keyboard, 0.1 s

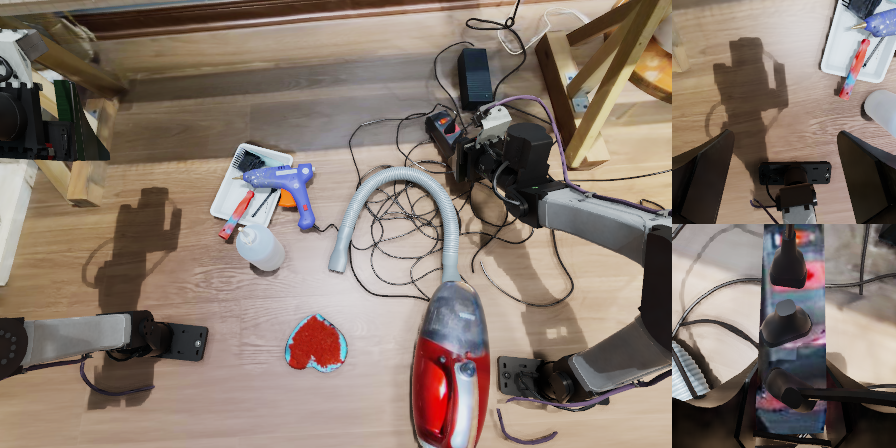R 261 673 380, -31 53 79, 93 1 36, 44. L -417 413 260, 7 88 48, 100 -2 -10, 85. Camera 720, -4 95 31, 100 4 0

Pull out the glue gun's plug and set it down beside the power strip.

R> a7 f1 w2 q2 x44 L> d12 f7 w2 e1 x5
